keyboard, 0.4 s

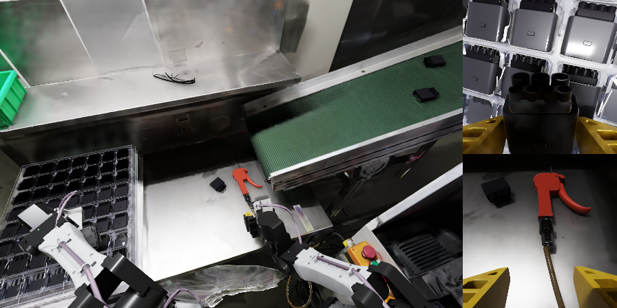R 84 744 361, -25 50 83, 96 -1 29, 47. L -451 696 235, -29 93 22, 88 17 45, 50. Camera 841, 0 76 65, 100 0 0

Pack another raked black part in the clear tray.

L> a16 f28 s41 k4 e3 l1 x11
